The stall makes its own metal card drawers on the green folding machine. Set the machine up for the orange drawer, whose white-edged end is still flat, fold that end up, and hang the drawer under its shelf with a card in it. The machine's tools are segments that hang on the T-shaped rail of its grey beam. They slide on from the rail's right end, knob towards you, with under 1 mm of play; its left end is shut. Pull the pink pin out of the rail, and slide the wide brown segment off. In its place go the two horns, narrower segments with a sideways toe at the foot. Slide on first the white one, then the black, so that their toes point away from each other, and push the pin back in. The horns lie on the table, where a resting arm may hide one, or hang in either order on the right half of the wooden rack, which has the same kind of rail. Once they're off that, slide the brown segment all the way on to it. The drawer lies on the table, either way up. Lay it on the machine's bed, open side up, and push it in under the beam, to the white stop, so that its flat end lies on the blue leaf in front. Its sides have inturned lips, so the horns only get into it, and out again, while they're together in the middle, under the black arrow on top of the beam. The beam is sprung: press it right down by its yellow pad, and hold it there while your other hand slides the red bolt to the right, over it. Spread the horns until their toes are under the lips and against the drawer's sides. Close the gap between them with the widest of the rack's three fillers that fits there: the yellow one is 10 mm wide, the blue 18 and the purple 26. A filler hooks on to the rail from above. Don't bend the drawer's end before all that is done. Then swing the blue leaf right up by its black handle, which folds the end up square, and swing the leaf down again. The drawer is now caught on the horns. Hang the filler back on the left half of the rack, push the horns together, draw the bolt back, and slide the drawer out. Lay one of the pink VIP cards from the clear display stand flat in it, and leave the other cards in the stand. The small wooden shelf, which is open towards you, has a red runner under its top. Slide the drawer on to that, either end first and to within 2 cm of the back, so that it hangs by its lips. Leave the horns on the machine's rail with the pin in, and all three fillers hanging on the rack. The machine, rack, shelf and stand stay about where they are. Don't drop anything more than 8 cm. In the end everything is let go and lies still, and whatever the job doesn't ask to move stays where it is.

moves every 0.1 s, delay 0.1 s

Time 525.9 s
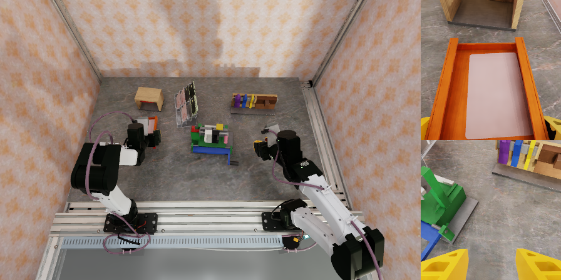C561 R556700359469558575593502536038 L424731389499558581600501501080

L487481513507515501490
L488476518510510502490
L495478516510507502490
L500483513508505501490
L504486511507504501490
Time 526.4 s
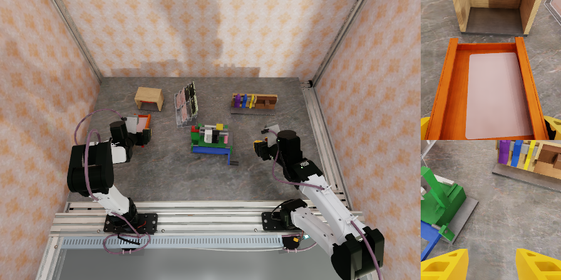C561 R556700359469558575593502536038 L417728390506557582600501492080

L504486511507503500490
L503486511507503500490
L503486511507503500490
L502487511507502501490
L501489509506501501490
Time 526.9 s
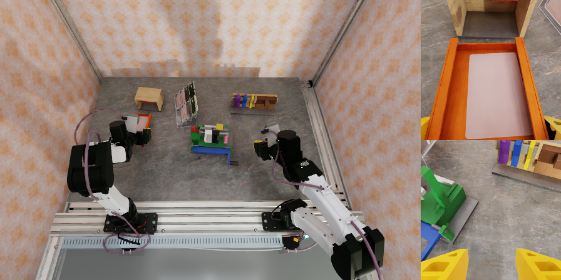C561 R556700359469558575593502536038 L418727392508554584600501490080

L500493505504501500490
L501497502
hold
hold
hold
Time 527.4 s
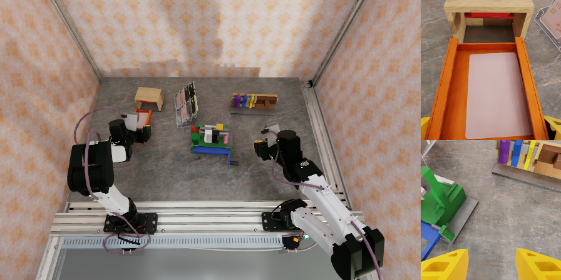C561 R556700359469558575593502536038 L419725393508551586599502489080

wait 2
L501502505499499502490
L503502511498499503490
L504502516498499503490
L504502516498499503490
L503506509497499503490
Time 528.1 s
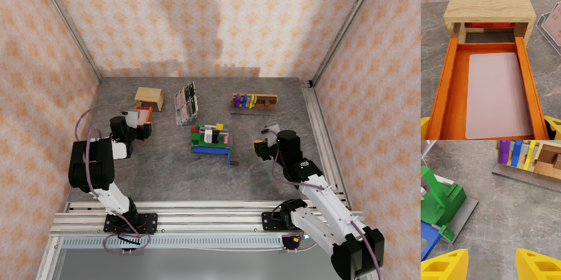C561 R556700359469558575593502536038 L419723399508549587599504488080

L502509505496498502490
L501509504496498502490
L502507505496498501490
L502506506496499501490
L503506505496499500490
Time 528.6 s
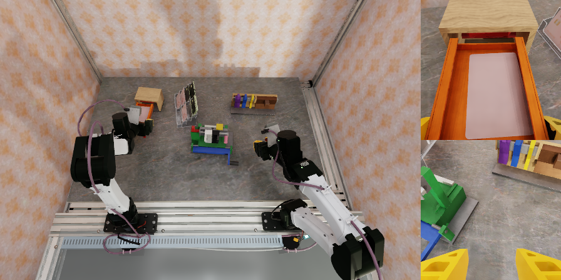C561 R556700359469558575593502536038 L420723403508549587599505488080

L504508504496500500490
L504509501496500500490
L504509498495500500490
L504508497496500500490
L504507497496500500490
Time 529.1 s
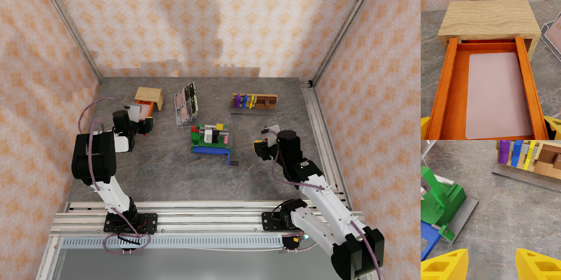C561 R556700359469558575593502536038 L420723405508549587599505488080

L504507497496500500490
L504507497496500500490
L503506497496499500490
L501505498497499500490
L498504498
L497501499
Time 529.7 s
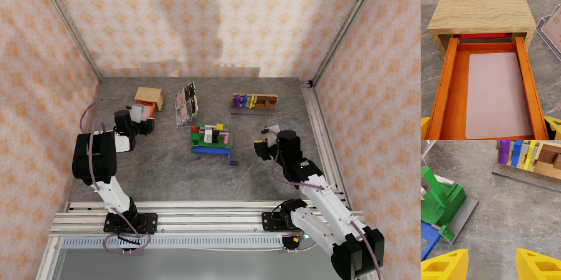C561 R556700359469558575593502536038 L421725404509552585599504487080

L498500500
hold
hold
hold
hold
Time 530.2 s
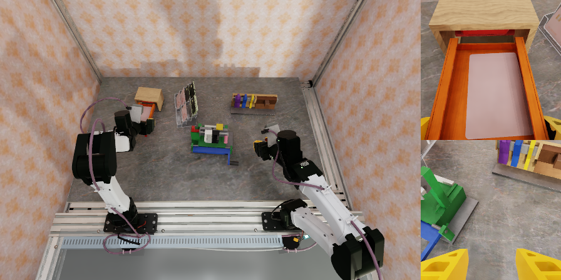C561 R556700359469558575593502536038 L421725404508552585599504488080

L499499502501500500509
L499499504
L499499505
L499499506
L500499506
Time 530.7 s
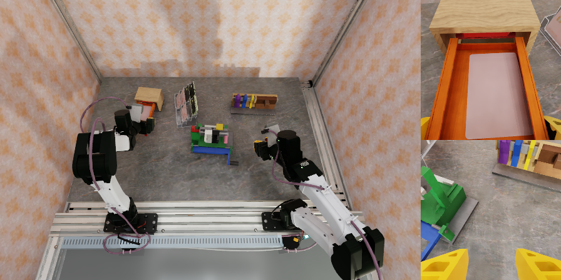C561 R556700359469558575593502536038 L421725405508552585599505488080

L500500506
L500501503
hold
hold
hold
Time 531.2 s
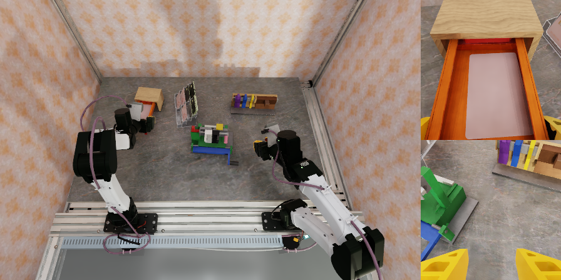C561 R556700359469558575593502536038 L420725406508552585599505488080

L501502503
L501502506499499500500
L501501509
L502500509
L503501511
L504502512
L504502514
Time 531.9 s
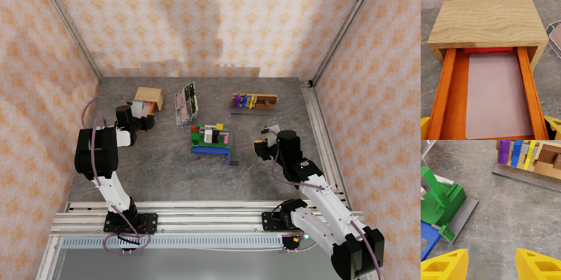C561 R556700359469558575593502536038 L421725411507552585599505488080

L504502513
L503502513
L503502513
L503502509
L503502508
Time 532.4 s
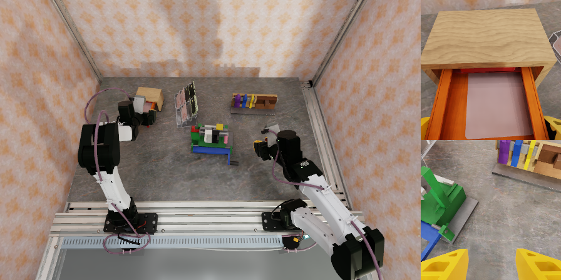C561 R556700359469558575593502536038 L421725417508551585599505488080

L503502507
L503503508
L503503505
L503502505
L503501506
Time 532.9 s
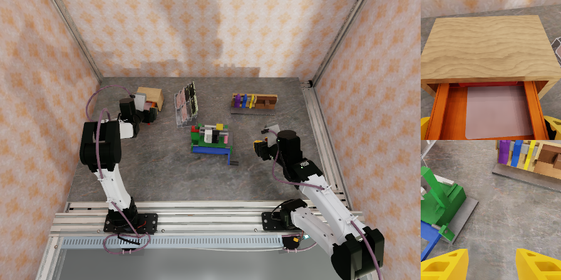C561 R556700359469558575593502536038 L422725420508552585599505488080

L503501508
L503502505
L502502502
L502502500
L502502500
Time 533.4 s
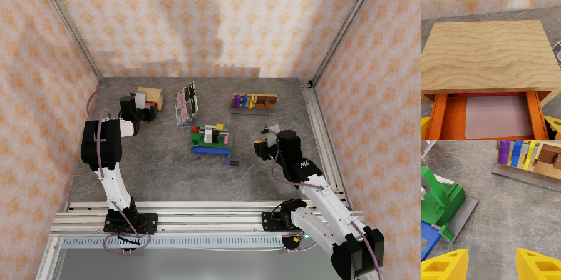C561 R556700359469558575593502536038 L422725422508552585599505488080

L502502500
L502502500
L502502500
hold
hold
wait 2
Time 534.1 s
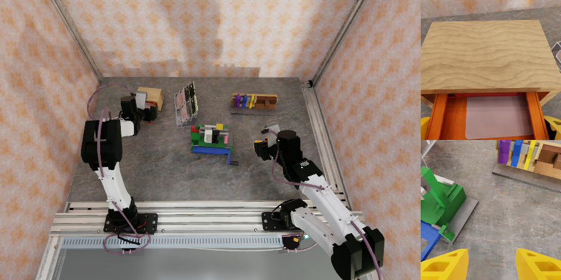C561 R556700359469558575593502536038 L423725422508552585599504488080

L500501500500501501514
L500501500500501501513
L500501500500501501508
L500502499
L500502499
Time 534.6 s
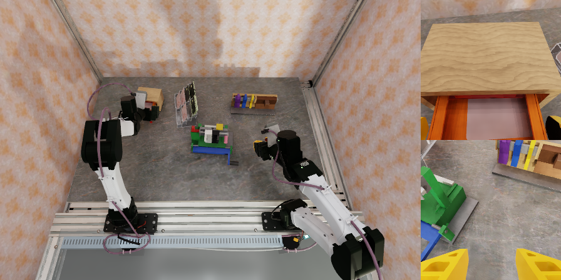C561 R556700359469558575593502536038 L423725422508552585599504488092

L499502499
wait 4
L497493495503500500500
L495486492506500500500
L496487485505500500500
L497487480504501500500
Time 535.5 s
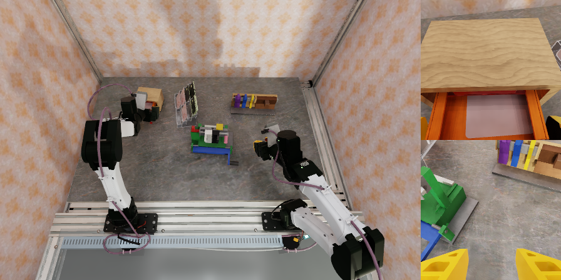C561 R556700359469558575593502536038 L423727420508552585599505488092

L496479470502502500500
L495473462501502499500
L495467459
L496468459
L497476468500500499500
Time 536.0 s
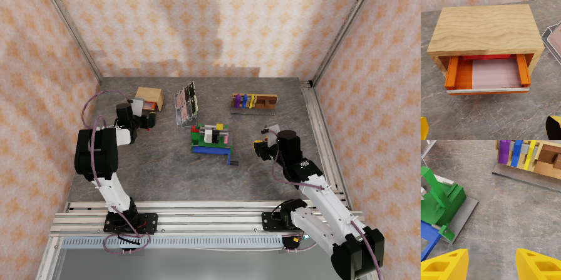C561 R556700359469558575593502536038 L421720408507552585599506488092

L496484475500499499500
L498493483
L497499486
L497498489
L497497490
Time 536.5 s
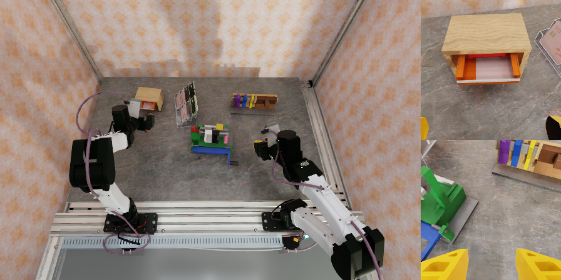C561 R556700359469558575593502536038 L421717404507551586599506488092

L497496491
L497496491
L498496493
L500497495
L502499498
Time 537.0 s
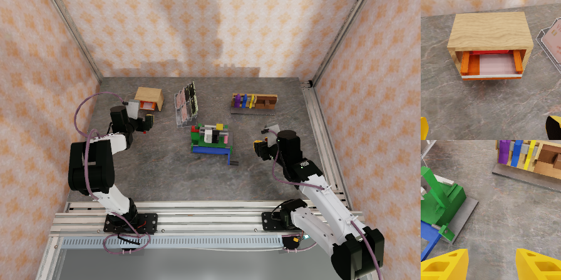C561 R556700359469558575593502536038 L419716402506551586599506489092

L502501499
hold
hold
hold
hold
